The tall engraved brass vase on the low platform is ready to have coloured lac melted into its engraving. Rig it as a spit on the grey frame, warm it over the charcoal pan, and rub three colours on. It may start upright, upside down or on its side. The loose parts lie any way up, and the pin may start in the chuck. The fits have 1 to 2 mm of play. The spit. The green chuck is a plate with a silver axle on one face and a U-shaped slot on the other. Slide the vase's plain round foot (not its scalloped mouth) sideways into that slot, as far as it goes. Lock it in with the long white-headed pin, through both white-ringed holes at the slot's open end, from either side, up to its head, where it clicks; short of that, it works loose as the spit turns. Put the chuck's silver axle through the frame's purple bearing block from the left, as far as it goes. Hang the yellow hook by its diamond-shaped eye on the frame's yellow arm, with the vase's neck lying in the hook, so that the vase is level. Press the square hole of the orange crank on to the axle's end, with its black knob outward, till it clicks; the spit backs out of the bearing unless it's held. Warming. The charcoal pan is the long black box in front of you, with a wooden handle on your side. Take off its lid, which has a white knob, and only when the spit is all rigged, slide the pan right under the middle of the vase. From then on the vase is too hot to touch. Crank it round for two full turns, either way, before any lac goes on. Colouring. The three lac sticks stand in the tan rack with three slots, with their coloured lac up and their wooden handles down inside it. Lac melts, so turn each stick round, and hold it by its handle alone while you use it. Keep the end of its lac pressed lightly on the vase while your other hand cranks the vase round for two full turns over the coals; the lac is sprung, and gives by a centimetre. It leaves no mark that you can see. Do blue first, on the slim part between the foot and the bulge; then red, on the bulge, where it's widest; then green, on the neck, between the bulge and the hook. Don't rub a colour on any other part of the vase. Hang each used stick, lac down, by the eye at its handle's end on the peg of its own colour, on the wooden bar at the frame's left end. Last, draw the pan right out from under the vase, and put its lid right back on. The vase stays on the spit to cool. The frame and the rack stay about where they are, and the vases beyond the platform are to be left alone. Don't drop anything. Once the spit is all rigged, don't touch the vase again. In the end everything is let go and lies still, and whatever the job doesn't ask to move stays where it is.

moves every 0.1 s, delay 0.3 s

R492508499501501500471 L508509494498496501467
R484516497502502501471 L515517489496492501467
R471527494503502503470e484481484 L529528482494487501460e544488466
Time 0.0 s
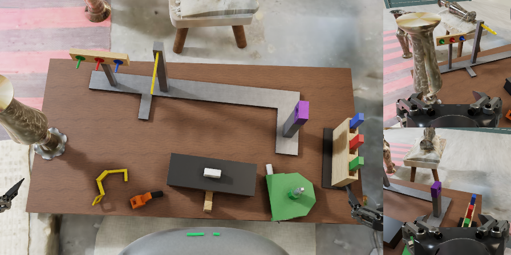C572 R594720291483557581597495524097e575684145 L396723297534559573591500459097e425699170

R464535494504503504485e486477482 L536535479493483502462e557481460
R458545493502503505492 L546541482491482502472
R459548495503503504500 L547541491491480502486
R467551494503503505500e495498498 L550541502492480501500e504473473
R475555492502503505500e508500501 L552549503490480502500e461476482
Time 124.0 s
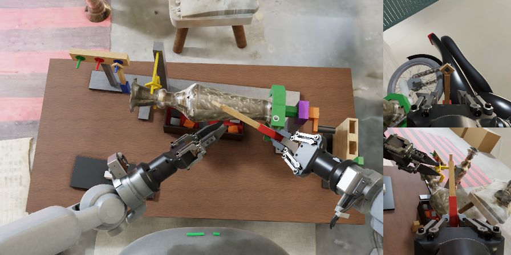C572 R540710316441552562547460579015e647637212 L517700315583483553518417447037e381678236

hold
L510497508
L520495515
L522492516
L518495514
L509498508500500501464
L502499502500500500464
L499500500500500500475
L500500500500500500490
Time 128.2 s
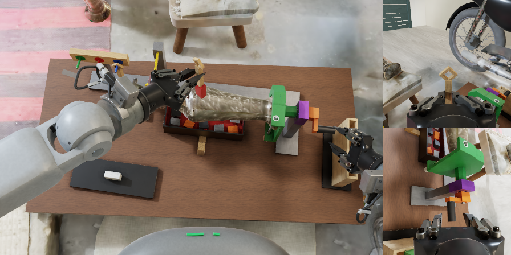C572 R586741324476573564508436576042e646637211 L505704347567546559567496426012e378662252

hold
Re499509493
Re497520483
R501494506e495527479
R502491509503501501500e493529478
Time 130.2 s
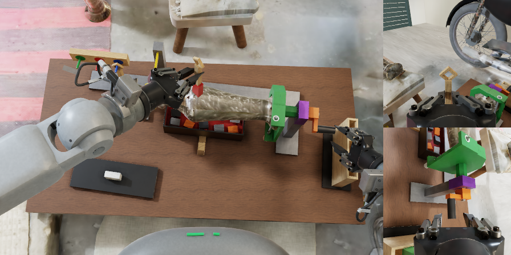C572 R587742324477573564508436576042e628680188 L505704347566547558567499426012e378662253

R498505504 L501507501
R496511509 L501513501
R494516510 L501515500
R494518511 L501512499
R494516509 L501510499
R495513506 L502509499
R497507503500500500460 L502506499
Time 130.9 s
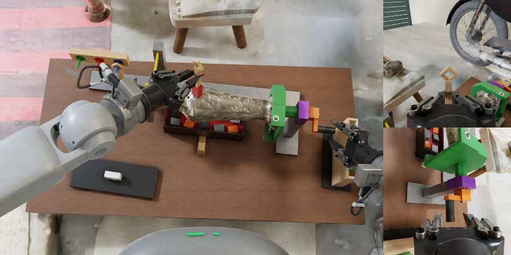C572 R586745329477573565508435576042e627683191 L504708348566548559567499426012e379663253

R499503500500500500460 L501503499
R499501499500500500471
R499501499500500500483
R499501499500500500483
R499501499500500500483
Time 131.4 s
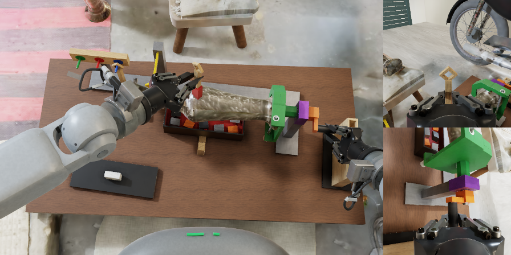C572 R585749331477573565508435576018e626686194 L504710348566547559567499426012e379664253

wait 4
R500496500499500500507
R501491500
R502485503
R502483506
R503481511
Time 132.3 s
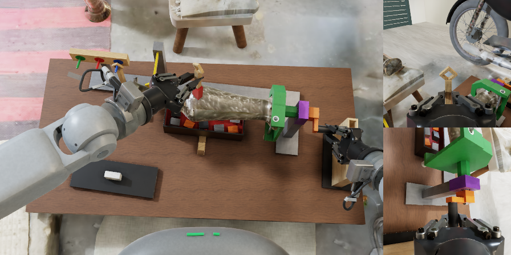C572 R585749331477573564508436576018e626686195 L505711347566547558567499426012e379664253

R503480516
R504483521
R504488522
R505494522
R505498522
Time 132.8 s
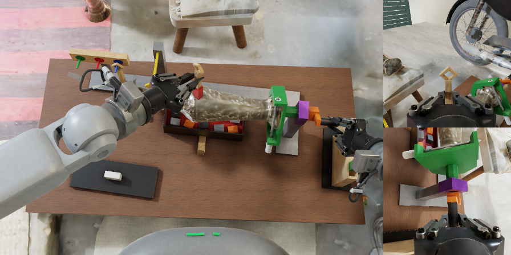C572 R585742334477574564508436577018e627685199 L505711347566547558567499426012e379664253

R505505521
R505509520
R505514517
R505518514
R504521509
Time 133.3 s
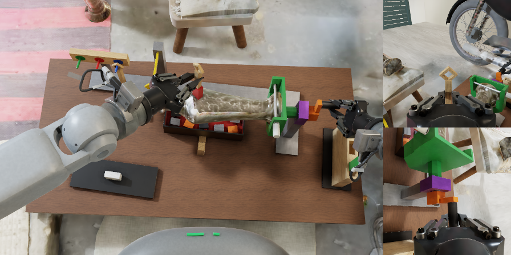C572 R586740345476573564507435576018e626688208 L505711347566547558567499426012e379664253

R503523505
R502523499
R502523495
R501523490
R500523486
